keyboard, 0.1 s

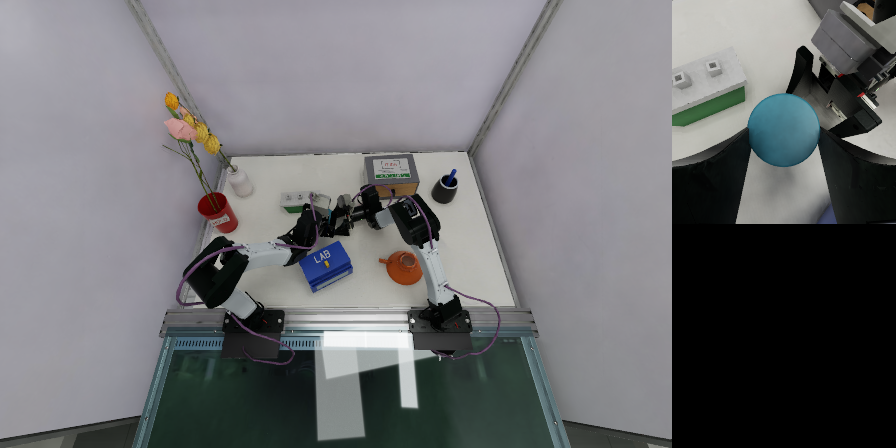R -55 943 530, -97 10 -23, 23 -2 -97, 63. L -70 855 513, 30 39 87, 94 2 -34, 67. Camera 962, -3 87 50, 100 3 0

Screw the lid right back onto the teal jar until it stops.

R> x12 L> x11
